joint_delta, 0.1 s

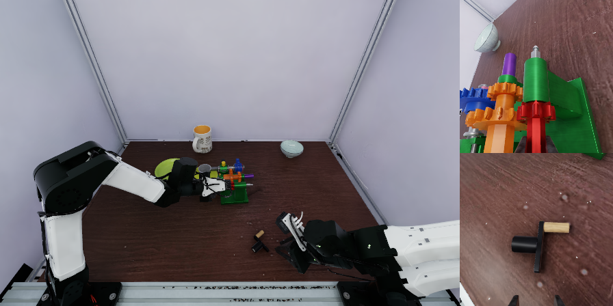R joints 76 57 16 -4 15 27, 112 -152 69, 42 59 -69, 70 -69 -17, 26. L joints -43 111 51 34 18 53, 331 21 93, 41 -81 -42, -77 -6 -63, 14. Camera -171 6 665, 77 -1 -63, 0 -100 1

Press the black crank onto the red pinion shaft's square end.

R523487486478528496500 L500500500500500500486
